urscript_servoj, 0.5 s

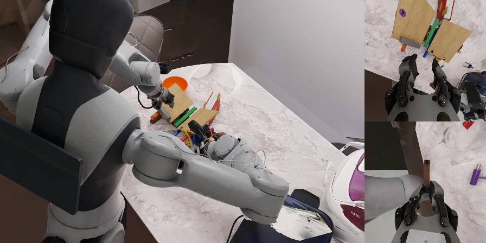R joints -24 -12 -2 -115 26 -18 45, 248 -138 152, -11 83 -55, 41 -47 -78, 15. L joints -25 -75 25 -107 -112 53 36, 417 -7 219, 44 -8 -89, 21 -96 19, 34. Camera -613 -669 1398, 60 35 -72, 50 -87 0
servoj([-0.4142, -0.2093, -0.0316, -2.0049, 0.4508, -0.3211, 0.7802]) # right
rq_move(224) # right
servoj([-0.4338, -1.3102, 0.4361, -1.8619, -1.9519, 0.9175, 0.6253]) # left
rq_move(184) # left

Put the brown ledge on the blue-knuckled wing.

servoj([-0.3900, -0.1803, -0.0149, -1.9330, 0.8351, -0.2104, 0.9702]) # right
rq_move(255) # right
servoj([-0.6245, -1.4326, 0.5863, -1.9561, -1.6379, 0.8424, 0.3982]) # left
rq_move(183) # left
